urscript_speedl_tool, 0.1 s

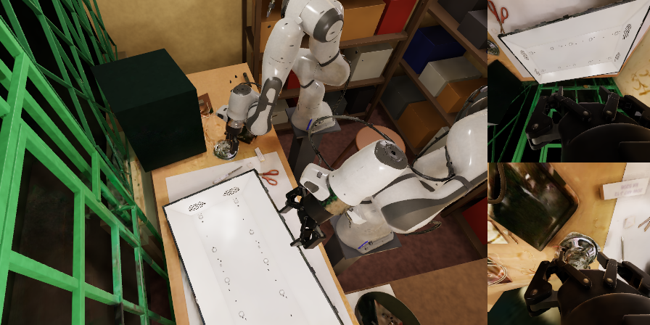R -67 1113 828, -18 98 -5, 23 -1 -97, 84. L 117 745 277, -48 87 -10, 23 1 -97, 89. Camera 1147, 0 84 55, 100 0 0

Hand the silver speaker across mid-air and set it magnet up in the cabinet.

speedl(in_tool([0.000, 0.000, 0.000, 0.00, 0.00, 0.00]), a=5) # right
rq_move(129) # right
speedl(in_tool([0.000, 0.000, 0.000, 0.00, 0.00, 0.00]), a=5) # left
rq_move(0) # left
